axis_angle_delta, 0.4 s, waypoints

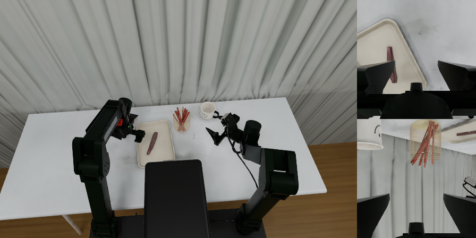R 415 -183 169, 68 70 -22, -72 70 1, 84. L 380 209 108, -3 0 -100, 31 95 -1, 83. Camera -109 -3 1011, 55 -2 -83, -5 -100 -1

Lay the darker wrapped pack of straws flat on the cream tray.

right position: 0.0 0.0 0.0; gripper: 8.4
left position: 0.1 0.1 0.6; rotation: 0.38 -0.77 -0.51 1.2; gripper: 8.4
